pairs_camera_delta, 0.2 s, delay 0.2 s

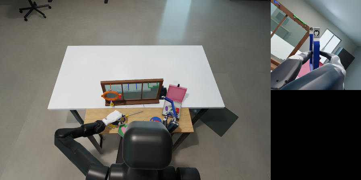R 231 159 1080, -7 -96 26, 79 -21 -57, 13, tips 1 94 166, 1 131 180, -12 97 120, -32 101 120, -51 103 118. L -79 234 1205, 60 48 63, 54 -83 12, 0, tips -13 116 153, -13 147 158, 5 116 106, 20 117 104, 41 119 104. Camera 1200, 1 -56 -83

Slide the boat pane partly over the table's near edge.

R: rotation rx=-0.1 ry=+0.0 rz=+0.0 grip=-13 thumb thumb_x=+0 thumb_y=+0 thumb_z=+0 index index_x=+0 index_y=-1 index_z=+0 | L: position x=-51 y=-15 z=+35 rotation rx=+9.7 ry=-12.5 rz=+9.6 index index_x=+0 index_y=+0 index_z=+0 middle middle_x=+0 middle_y=+0 middle_z=+0
